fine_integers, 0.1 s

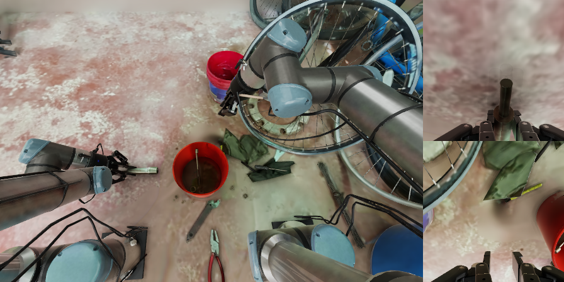R 443 -68 227, 9 36 -93, -97 25 0, 32. L 295 299 22, 1 -63 -77, 100 0 1, 26. Camera 63 11 743, 44 -6 -89, -6 -100 3
44293,-6842,22686,-17239,22321,3361,3167,29488,29879,2207,18213,18227,-6431,2611

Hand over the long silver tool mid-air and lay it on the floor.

44280,-6839,22694,-17235,22318,3357,3131,29512,29880,2001,18217,18271,-6492,4786
